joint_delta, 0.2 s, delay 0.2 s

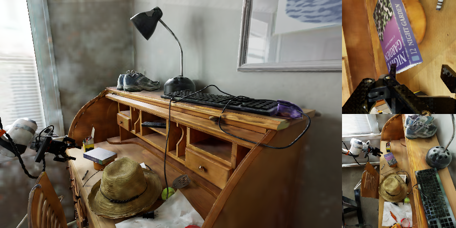R joints 60 52 -24 -93 -72 135 44, 649 348 79, 77 -43 -48, -41 24 -88, 63. Camera 246 -654 524, 76 61 -22, 63 -78 0

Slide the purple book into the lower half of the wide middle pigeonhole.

R495496508496506498491500
